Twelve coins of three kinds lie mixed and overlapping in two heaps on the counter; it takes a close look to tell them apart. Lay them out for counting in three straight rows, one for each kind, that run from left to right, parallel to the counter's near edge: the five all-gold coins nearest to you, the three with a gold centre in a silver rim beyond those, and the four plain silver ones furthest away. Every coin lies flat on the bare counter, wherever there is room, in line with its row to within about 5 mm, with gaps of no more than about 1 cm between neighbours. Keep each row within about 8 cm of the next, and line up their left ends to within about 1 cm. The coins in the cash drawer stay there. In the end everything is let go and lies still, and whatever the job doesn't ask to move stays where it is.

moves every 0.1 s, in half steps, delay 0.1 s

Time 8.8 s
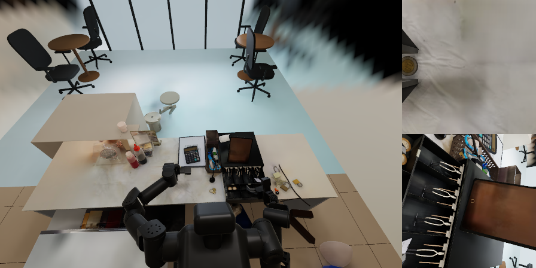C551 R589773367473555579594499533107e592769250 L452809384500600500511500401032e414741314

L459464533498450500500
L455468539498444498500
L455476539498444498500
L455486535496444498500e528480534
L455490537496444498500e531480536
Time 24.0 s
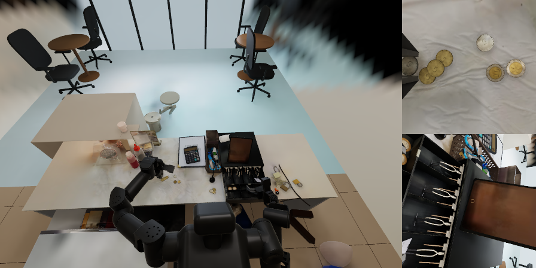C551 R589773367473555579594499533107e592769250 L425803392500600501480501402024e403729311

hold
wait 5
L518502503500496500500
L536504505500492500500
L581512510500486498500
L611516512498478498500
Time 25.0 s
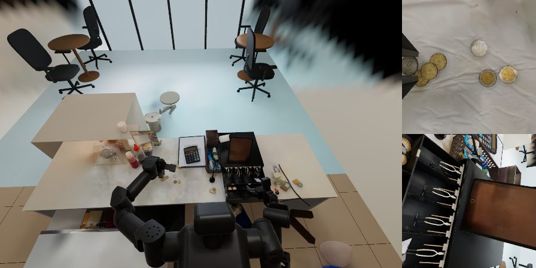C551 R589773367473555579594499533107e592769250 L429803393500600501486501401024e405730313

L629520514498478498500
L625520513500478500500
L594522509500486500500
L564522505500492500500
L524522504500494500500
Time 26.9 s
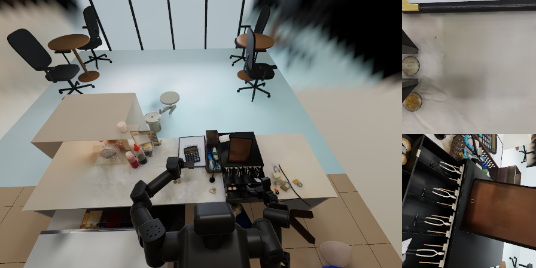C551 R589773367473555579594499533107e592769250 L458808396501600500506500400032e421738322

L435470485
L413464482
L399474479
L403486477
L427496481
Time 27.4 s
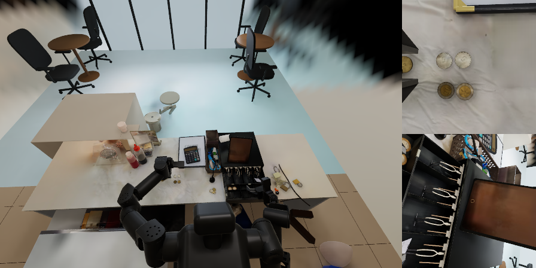C551 R589773367473555579594499533107e592769250 L439802392501600500506500400032e409733316

L451498488
L480500495
L492498497
hold
hold
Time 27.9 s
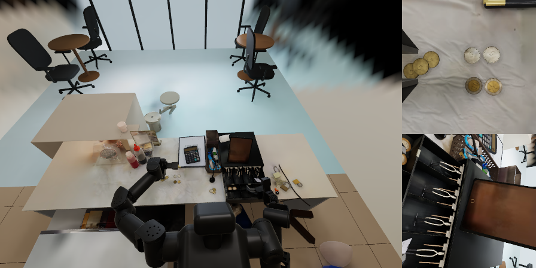C551 R589773367473555579594499533107e592769250 L431801390500600500506500400032e404732311

L498522500
L498546500
L500548496
L502536494
L500520498
L502516498
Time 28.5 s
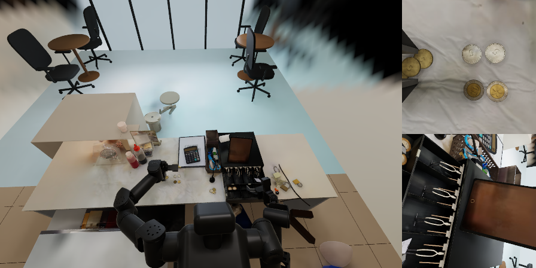C551 R589773367473555579594499533107e592769250 L431809390500600501506501400032e406734311

L500512500
L502510498
L500506498500500500488
L500506498500500500488
L500506496498500502492
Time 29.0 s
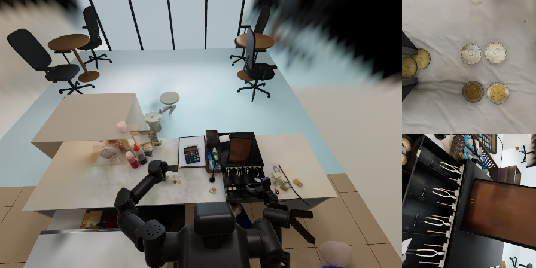C551 R589773367473555579594499533107e592769250 L431811390501600501506501400027e406735311

L500506496498500502495
L500492496498500500495
L500480496498500500495
L500460498500500500505
L498446502
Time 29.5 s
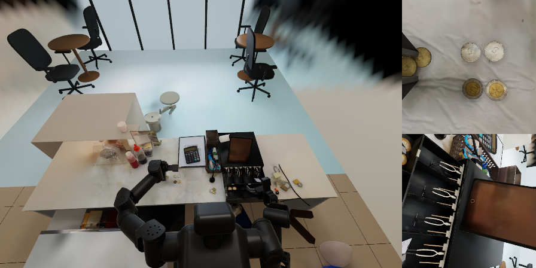C551 R589773367473555579594499533107e592769250 L431808390500600500506500400025e406734312

L498464504
L498486504
hold
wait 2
L511500489
L524504480
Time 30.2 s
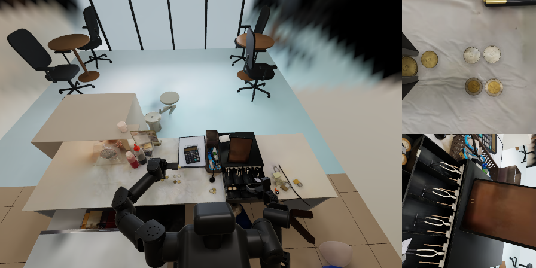C551 R589773367473555579594499533107e592769250 L431803390500600501506501400025e404732311

L551512456
L571516441
L583522434
L583524434
L566524449
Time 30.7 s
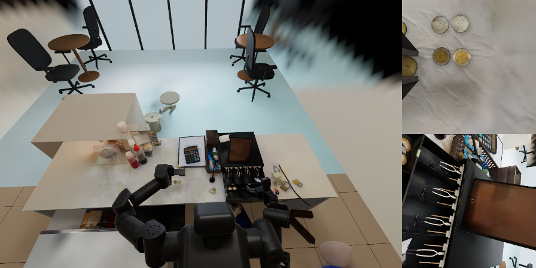C551 R589773367473555579594499533107e592769250 L445805378500600501507501400025e404735308

L545522465
L519522485
L510522495
L502516498500500500514
L502508498500500500507
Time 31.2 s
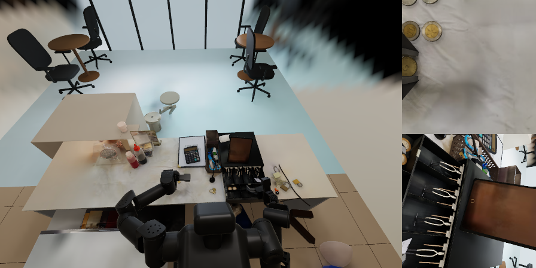C551 R589773367473555579594499533107e592769250 L453810372500600501506501400027e406739308

L502504498
hold
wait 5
L500490500
L500478500
L485472511500500500504
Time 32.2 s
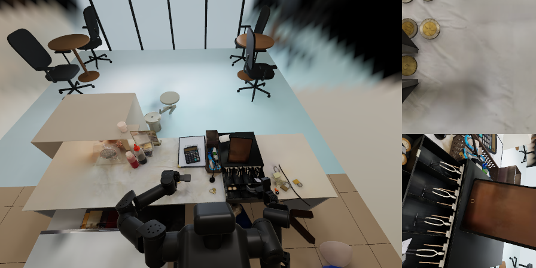C551 R589773367473555579594499533107e592769250 L453810372500600501506500400033e406739308

L468472520
L435466537
L412462552
L399470561
L401482559
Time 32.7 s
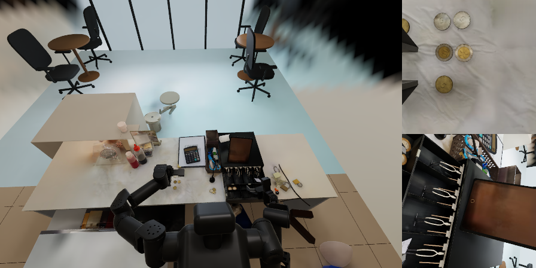C551 R589773367473555579594499533107e592769250 L440803380500600500505500400036e403734307

L425490543
L448492530
L477496514
L491496507
hold
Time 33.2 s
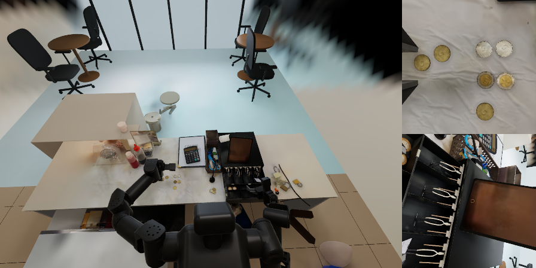C551 R589773367473555579594499533107e592769250 L427802387500600500507500400036e402731308

hold
hold
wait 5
L502526504
L501550508
L500550500
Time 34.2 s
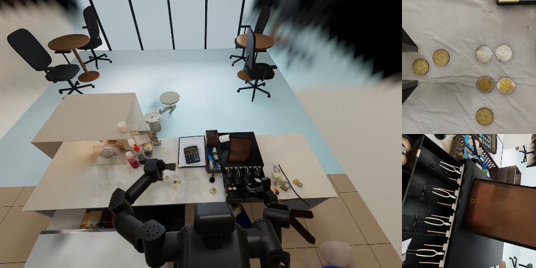C551 R589773367473555579594499533107e592769250 L427804389500600502506502400036e402731309

L498536496
L500524496
L500518494
L500514496
L500512496
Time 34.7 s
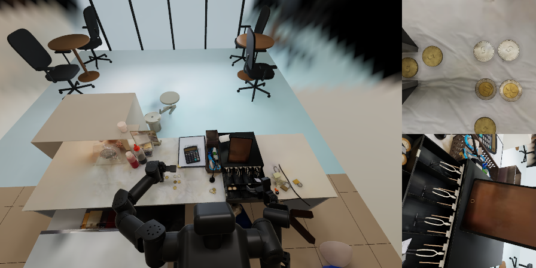C551 R589773367473555579594499533107e592769250 L427811389500600501507501400036e405734310

L500510496498500500484
L498506496498500500484
L498506496500500500489
L500506496500500502495
L500492494498500502495
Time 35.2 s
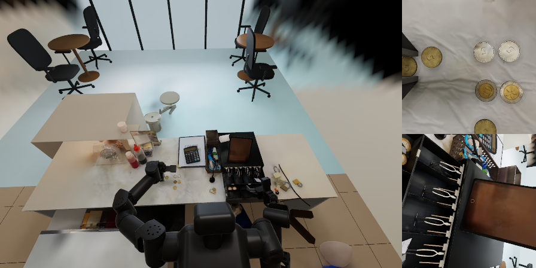C551 R589773367473555579594499533107e592769250 L427811390500600501507501400025e405734310

L500480494498502500495
L498458500500500500505
L496442502
L498460504
L498484504
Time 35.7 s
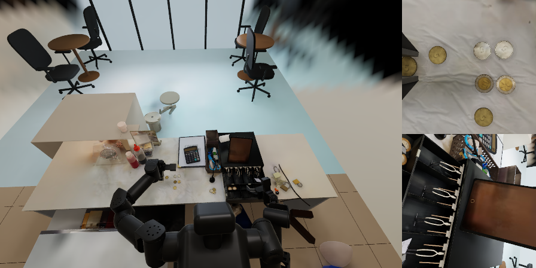C551 R589773367473555579594499533107e592769250 L427804389500600500506500400025e403732309

hold
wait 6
L517502489
L538504481
L579512462
L612518446
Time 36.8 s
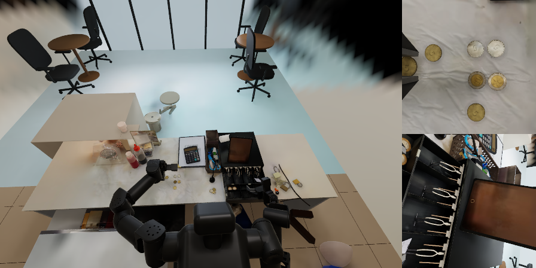C551 R589773367473555579594499533107e592769250 L432803387499600501508501400025e403732309

L631522437
L627524437
L596524453
L567524465
L529522484
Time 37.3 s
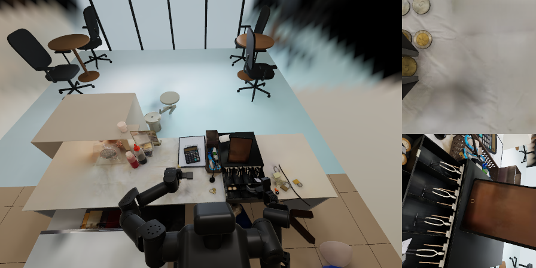C551 R589773367473555579594499533107e592769250 L458808374500600501507501400025e409739311

L515522493
L502516498500500500514
L502510498500502500507
L502504500
hold
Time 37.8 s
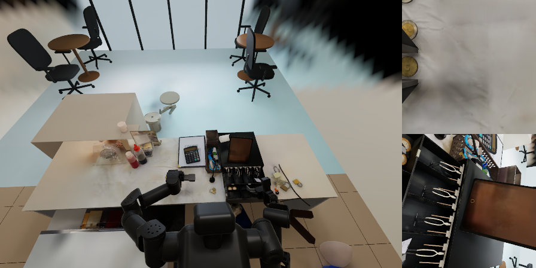C551 R589773367473555579594499533107e592769250 L461811373500600501506501400033e411741311

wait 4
L502490498
L502480498
L485472513500500500505
L468472526500498500505
L434466549
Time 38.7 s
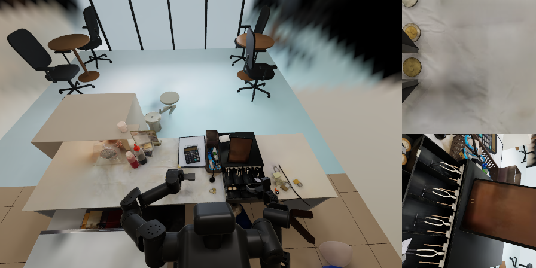C551 R589773367473555579594499533107e592769250 L460808374500600500505500400034e410739312

L413462568
L398470577
L402482575
L424490557
L449492540
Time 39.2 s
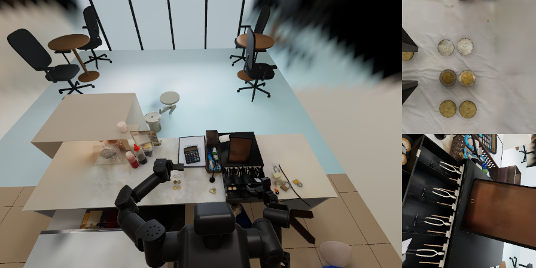C551 R589773367473555579594499533107e592769250 L439802389500600500506500400036e407733313

L478496520
L493496508
L502496502
L502496502
L502496502
L502496502
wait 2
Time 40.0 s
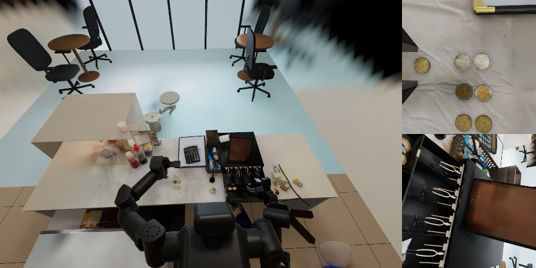C551 R589773367473555579594499533107e592769250 L435801393500600500507500400036e407732314

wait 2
L500524500
L500550500
L500552496
L498538494
L498524496
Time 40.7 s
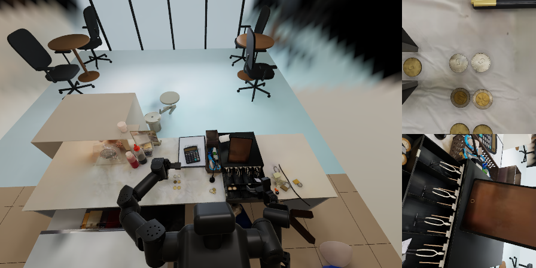C551 R589773367473555579594499533107e592769250 L435808393500600501507501400036e409735315

L498518496
L500514498
L498514498
L498512496500502500483
L498508496500502500483
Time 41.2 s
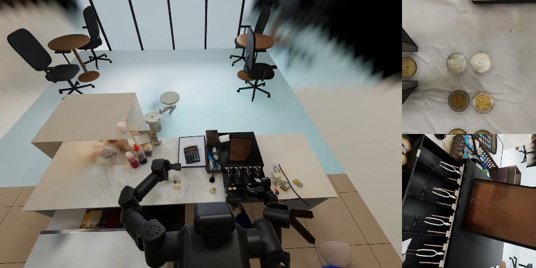C551 R589773367473555579594499533107e592769250 L435811393500600501507501400034e410736315

L498506496498500500489
L496506496498500500495
L496492496498500502495
L496480496498500502495
L498458498500500500506
